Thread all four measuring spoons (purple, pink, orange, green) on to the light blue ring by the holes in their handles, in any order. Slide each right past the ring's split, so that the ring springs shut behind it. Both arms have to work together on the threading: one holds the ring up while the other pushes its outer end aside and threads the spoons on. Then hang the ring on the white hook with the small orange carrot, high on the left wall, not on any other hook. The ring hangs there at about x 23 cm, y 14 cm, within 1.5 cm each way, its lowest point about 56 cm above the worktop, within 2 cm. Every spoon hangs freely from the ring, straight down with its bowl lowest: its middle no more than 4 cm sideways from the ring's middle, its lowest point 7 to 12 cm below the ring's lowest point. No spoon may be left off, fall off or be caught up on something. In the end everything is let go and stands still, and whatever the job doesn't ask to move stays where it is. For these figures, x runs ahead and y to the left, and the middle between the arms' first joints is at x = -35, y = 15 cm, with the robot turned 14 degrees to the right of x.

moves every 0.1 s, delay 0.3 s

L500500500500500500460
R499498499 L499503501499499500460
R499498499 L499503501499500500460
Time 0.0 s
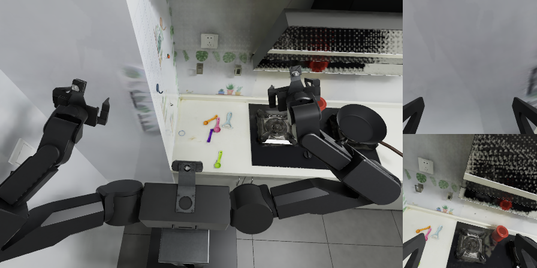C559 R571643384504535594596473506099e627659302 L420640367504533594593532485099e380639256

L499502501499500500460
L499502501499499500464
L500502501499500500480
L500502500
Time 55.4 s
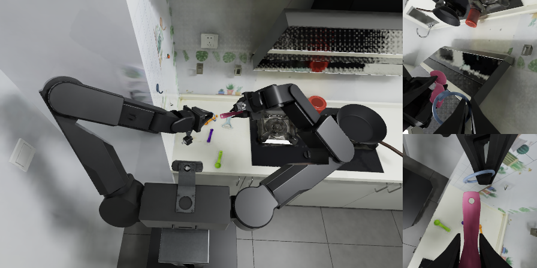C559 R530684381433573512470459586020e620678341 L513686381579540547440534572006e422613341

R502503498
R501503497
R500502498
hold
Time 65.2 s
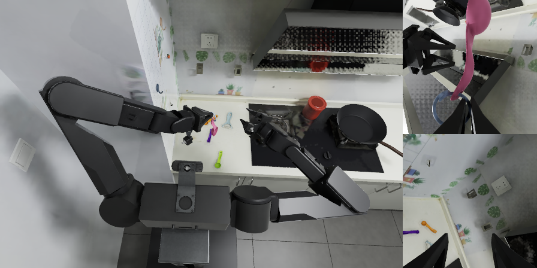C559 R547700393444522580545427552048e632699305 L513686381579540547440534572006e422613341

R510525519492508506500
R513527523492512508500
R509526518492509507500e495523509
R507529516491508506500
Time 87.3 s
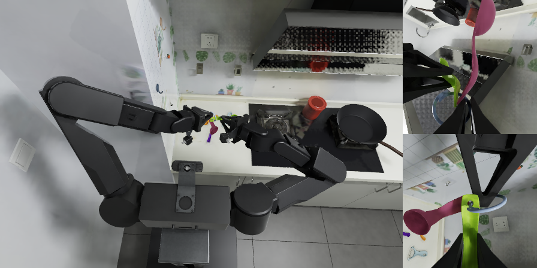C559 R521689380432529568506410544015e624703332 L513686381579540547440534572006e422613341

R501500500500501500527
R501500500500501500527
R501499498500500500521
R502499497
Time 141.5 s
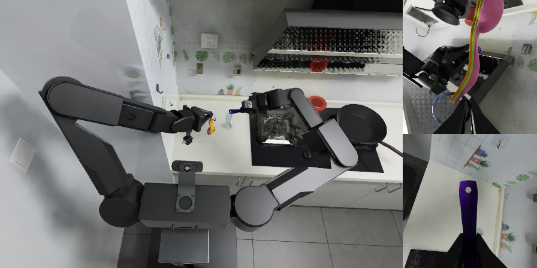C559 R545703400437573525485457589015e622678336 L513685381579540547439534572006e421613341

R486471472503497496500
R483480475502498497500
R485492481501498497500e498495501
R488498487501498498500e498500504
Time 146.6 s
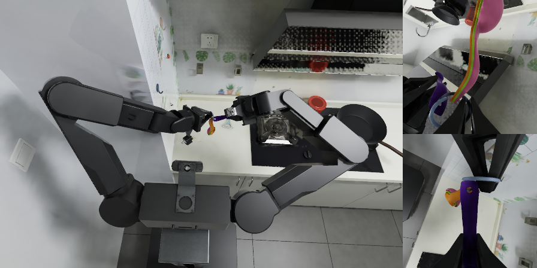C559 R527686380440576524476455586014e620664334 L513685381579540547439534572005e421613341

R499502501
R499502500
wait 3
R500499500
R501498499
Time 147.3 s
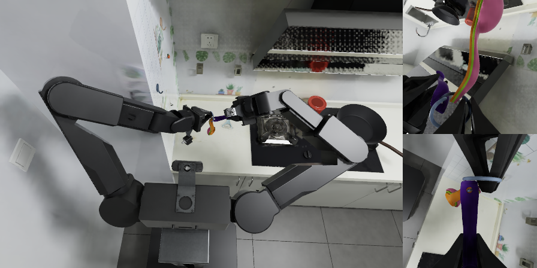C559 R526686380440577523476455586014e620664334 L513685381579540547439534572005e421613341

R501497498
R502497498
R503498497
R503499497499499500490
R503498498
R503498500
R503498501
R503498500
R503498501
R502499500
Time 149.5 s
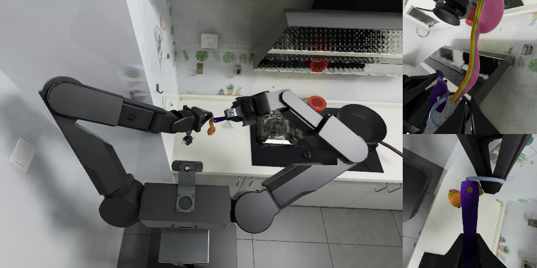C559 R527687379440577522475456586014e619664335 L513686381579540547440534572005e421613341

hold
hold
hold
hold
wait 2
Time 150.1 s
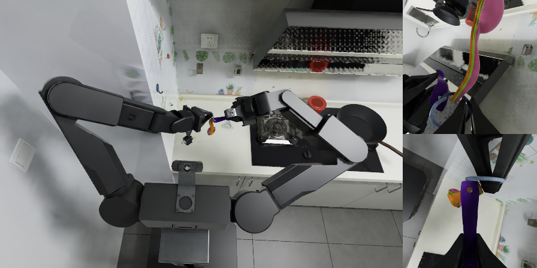C559 R527687379440577522475456586014e619664335 L513686381579540547440534572005e421613341

R499501500
R499502501
R499503502
R499503502
R498503502504502501490
R497502501509503503490
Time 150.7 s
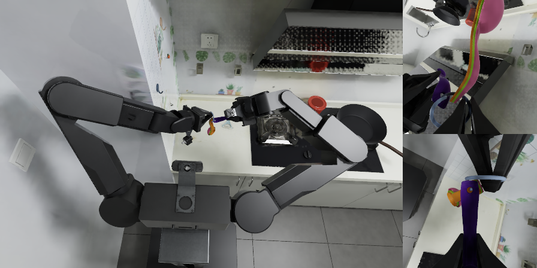C559 R527688380440577522475456586014e620665335 L513686381579540547440534572005e421613341

R498502497512502504490
R501501496513503505490
R501502496513504505490
R500502496514505506490
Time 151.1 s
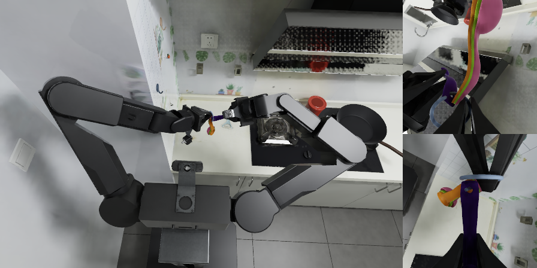C559 R525689382439572533479446581014e621668334 L512686382578540548439533572005e421613341

R500502496513505506490
R500503495512504506490
R499503495513504505490
R500503496512505506490
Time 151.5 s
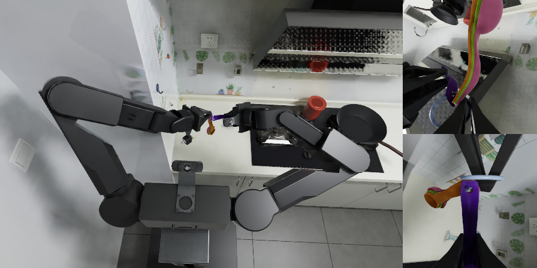C559 R525689382437560549488431571014e624672329 L512686382578540548439533572005e421613341

R499503495512505506490e506518492
R499505495512506506490e505518495
R498504495509504506490
R498503495506502504490
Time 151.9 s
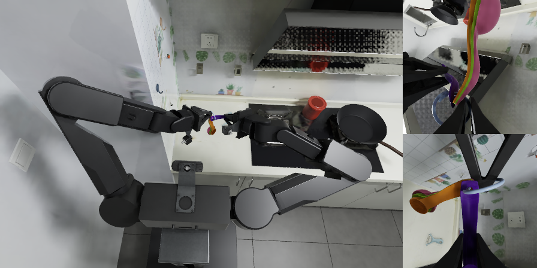C559 R525689382437542565501416554014e627678324 L512686382578540548439533572005e421613341

R499503497503501502490
R500502498
hold
hold
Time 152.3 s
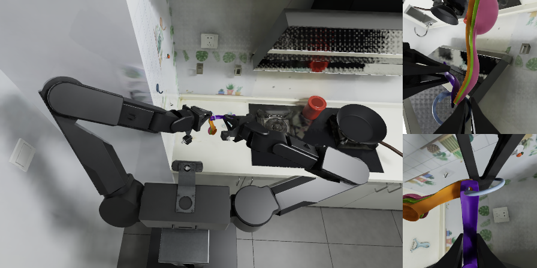C559 R525690382438530573510411545014e628682323 L512686382578540548439533572005e421613341

hold
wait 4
R500501499500500500527
R500500499500500500527
R501500498500500500522 L498502502
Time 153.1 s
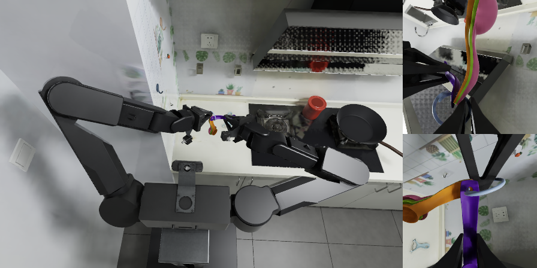C559 R525689382438530573510411544014e628683323 L513685382578540548439534572005e421613341

R502498497 L496504504
R506496493 L496503503
R510494489 L497502502
R514491485 L498502502
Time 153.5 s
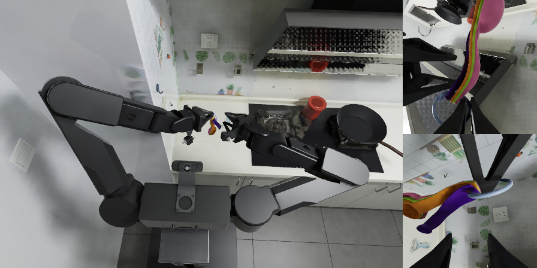C559 R525690382438530573510411545039e628683322 L514684381580538547441534573005e421613341

R516488482501499501500 L498501501
R512486487501494503514
R510488494501491504514
R505491505499489506508
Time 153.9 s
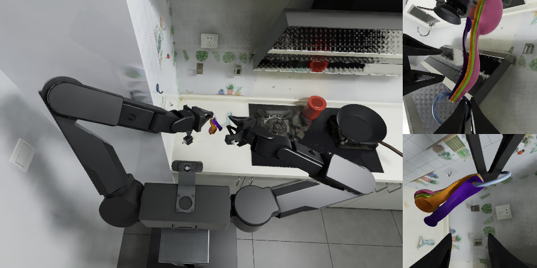C559 R529689376437531571510412547040e631682313 L513685381579539547440534572005e421613341

R504491516498489508500
R502493519497487508500
R500495518496486508500
R498494519496486508500
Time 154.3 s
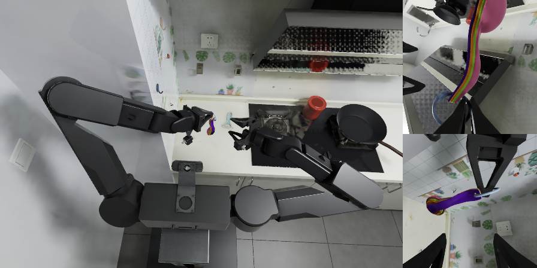C559 R529686372423527558506413548052e632682305 L513685381579539547440534572005e421613341

R496496518496485508500e495511529
R496496518496485508500e494513530
R496494518496485509500
R497492518497484509500
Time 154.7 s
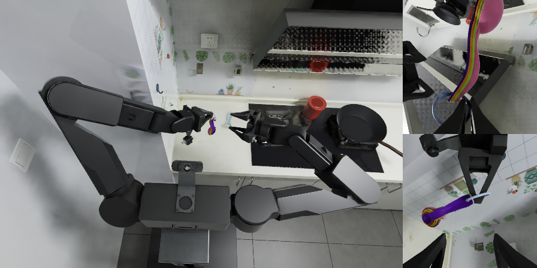C559 R528685375408519534502416554052e631684311 L513685381579539547440534572005e421613341

R496493518497484509500
R496494519497485509500
R495495518497485508500
R495494517496485508500
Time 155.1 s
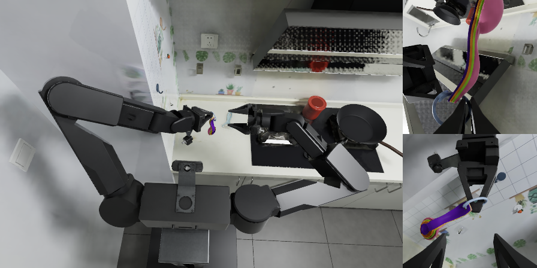C559 R527684378401509508497418557052e629688322 L513685381579539547440534572005e421613341

R494493517496485509500
R491495512497484507500
R488495508498484505500
R490495506499491503500e485509523
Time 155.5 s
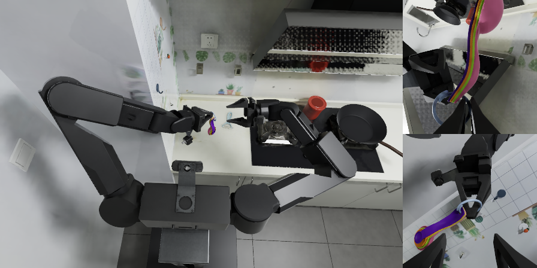C559 R526683381401500486492420559052e625691333 L513685381579539547440534572005e421613341

R492495504500495502500e489507516
R494495500500494502500
R491497499499493501500
R490496499500493501500
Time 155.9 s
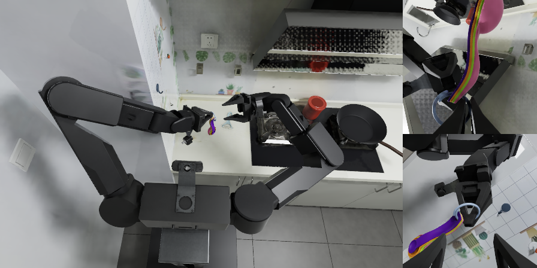C559 R523682382406494468485421559052e619694343 L513685381579539547440534572005e421613341

R493497500501496501500
R493497501500496501500
R493497499500495501500
R493497501500497500500
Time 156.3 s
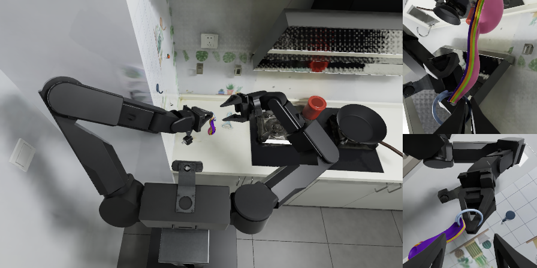C559 R521683381409493460480421558052e617695347 L513685381579539547440534572005e421613341

R495497502
R497496503
R497496503
R497496503
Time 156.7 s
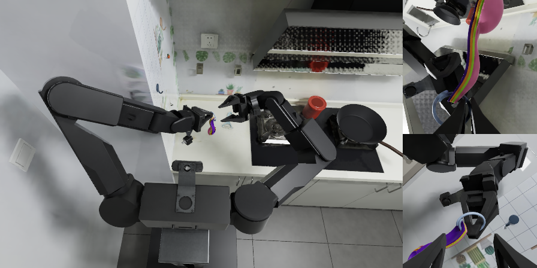C559 R520683380411492456478421558052e615695349 L513685381579539547440534572005e421613341

R497496502
R498497501
hold
hold
hold
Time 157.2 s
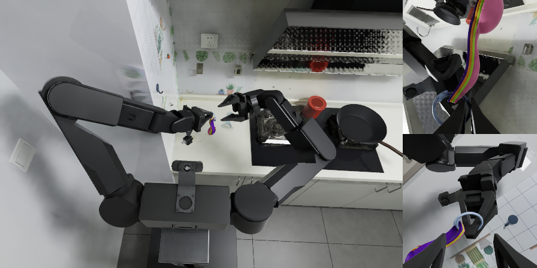C559 R519682380411493456478421557052e615695349 L513685381579539547440534572005e421613341

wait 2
R498500499500497500500
R496500497500495499500
R490500495500491498500
R490499493500489498500
R491498496500493499500
R494500497500496499500
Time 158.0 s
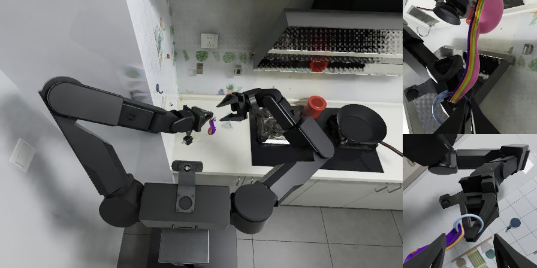C559 R518682379414494449472422556052e613694352 L513685381579539547440534572005e421613341

R496501497500497499500
R494500496500497499500
R494500496
R495500495501498500500
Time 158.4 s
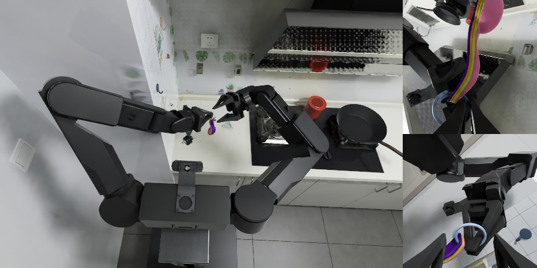C559 R515682377419494442467422554052e610693356 L513685381579539547440534572005e421613341

R497500495
R497500495
R497500496500498500500
R498500496
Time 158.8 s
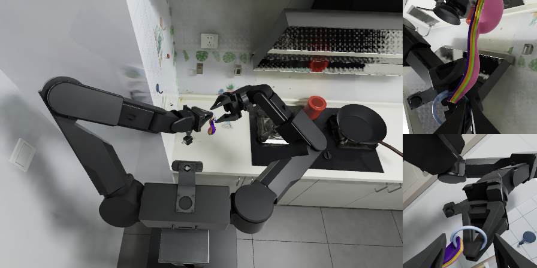C559 R513682377420495440465422553052e608693358 L513685381579539547440534572005e421613341

R498500497
R500500497
R500500498
R500500498
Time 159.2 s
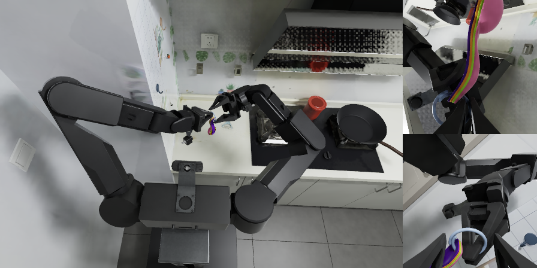C559 R512682376421495439465422552052e607693358 L513685381579539547440534572005e421613341

R500500498
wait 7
R501499498
R501499496
R502499497
R502500499
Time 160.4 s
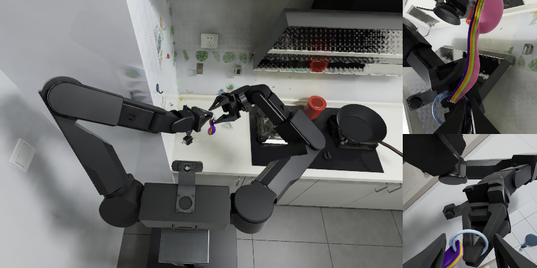C559 R512682376421495439464422552052e607693358 L513685381579539547440534572005e421613341

hold
hold
R501499501500501500495
R501500501500501500495
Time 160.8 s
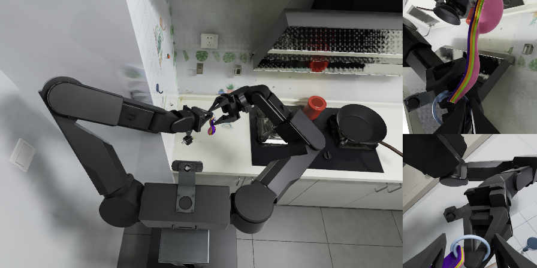C559 R511681375422495438464422552052e607693358 L513685381579539547440534572005e421613341

R501500500500501500492
R501500500500500500492
R502500500500500500492
R501500500500500500492
R500500500500500500495
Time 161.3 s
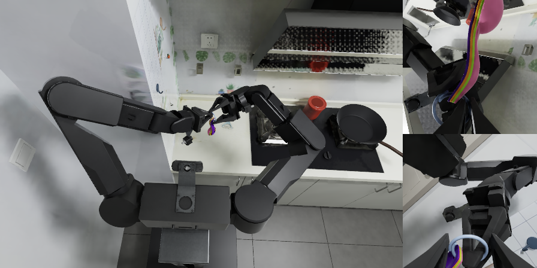C559 R511681375421495438464422552045e607693358 L513686381579540547440534572005e421613341

R499500500500500500492
R499500500500500500495
R499500500500500500495
R499500500500500500506
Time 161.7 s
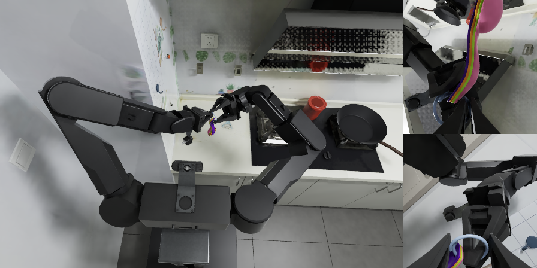C559 R512681375421495439464422552042e608693358 L513685381579539547440534573005e421613341

hold
hold
hold
L500500500500500500514
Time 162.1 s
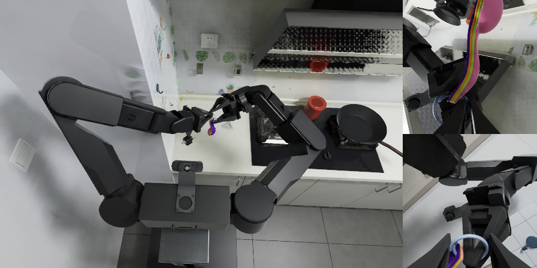C559 R512681375421495439464422552042e608693358 L513685381579539547440534573006e421613341

L501500500500500500511
L501499500500501499507
R500501500500500500506
hold
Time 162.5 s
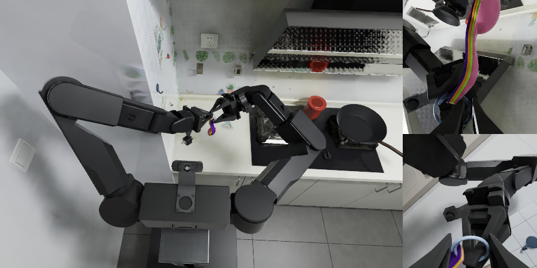C559 R512681375421495439464423552040e608693358 L512686381578540548439533572015e421613341

hold
hold
hold
hold
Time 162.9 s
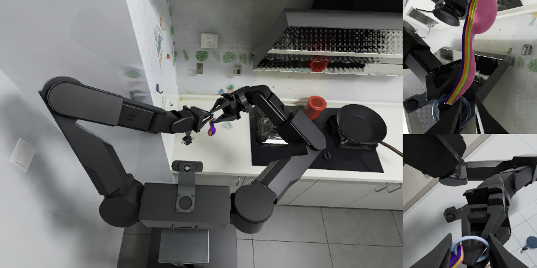C559 R512681375421495438464423552039e608693358 L513686381579540546440534573015e421613341

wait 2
R501500501
R502500501
R503500503500502500500
R505500505
R509500508500505500500
R512500512500508500500
R515499515499510500500
R515497517499512501500
R512496523497514501500
R509496528494515501500
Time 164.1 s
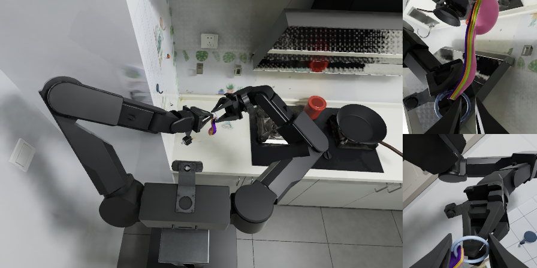C559 R514682377417496444467423554039e610693355 L513686381579540546440534573015e421613341

R502495532491515500500
R498494535489515500500
R492494537488513499500
R486493537487512498500
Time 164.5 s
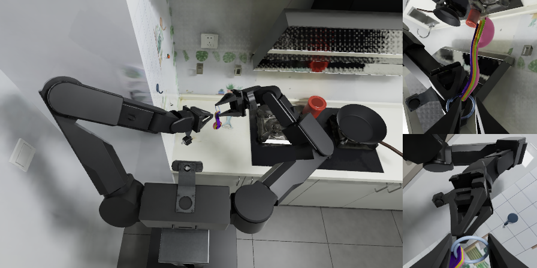C559 R516679383410493458477425562039e613692353 L513686381579540546440534573015e421613341

R488492525493507499500
R485493523493505498500e486495514
R482493530488508497500
R485493525492506499500
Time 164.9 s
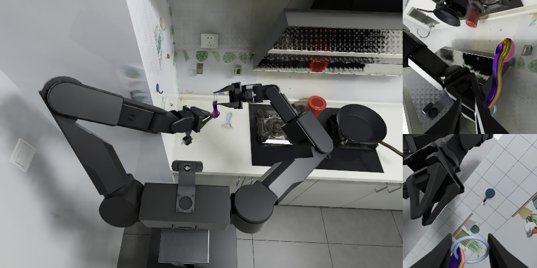C559 R513678396404489476488438577039e611690354 L513686381579540546440534573015e421613341

R485494525492506497500
R483494531487508495500
R486495524492506496500
R485495523493506495500
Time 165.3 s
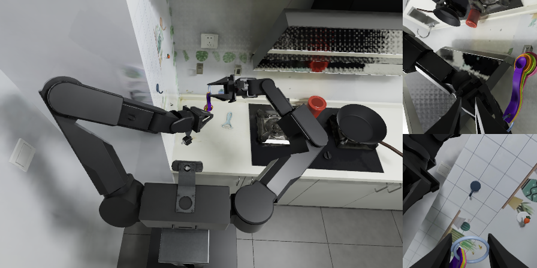C559 R507675405401489487494451587039e606687360 L513686381579540546440534573015e421613341

R484495530488508493500
R479493534487508491500
R479492533487508491500
R481493534488508490500e472479514
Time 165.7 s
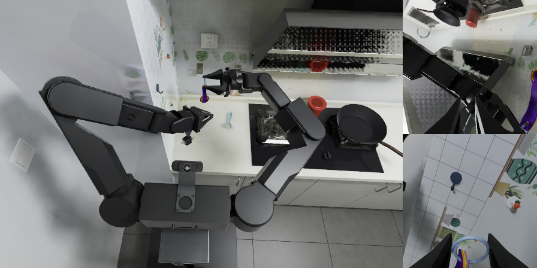C559 R501674415400496497499467594039e600680364 L513686381579540546440534573015e421613341

R482494533488507490500e470481514
R481491531489507492500
R482492528491507491500
R489492518496504496500
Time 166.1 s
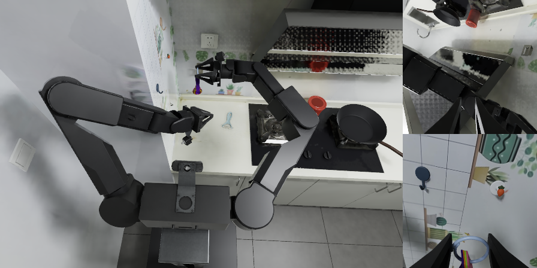C559 R493671426401509505504487599039e591671369 L513686381579540546440534573015e421613341

R488494514497503497500
R488497515496503496500
R487495512497502496500
R487491508498502498500
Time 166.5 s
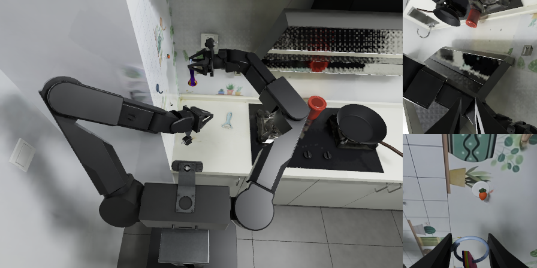C559 R488669433402519509509496600039e582665373 L513686381579540546440534573015e421613341

R491493508
R491495507499502499500
R492496505
R492495503
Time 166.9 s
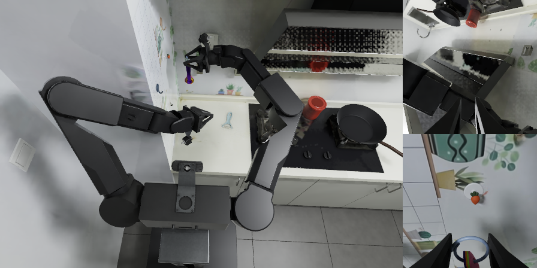C559 R484668436403523510510500599039e577663374 L513686381579540546440534573015e421613341

R493495503
R492496503
R492496503
R494496503
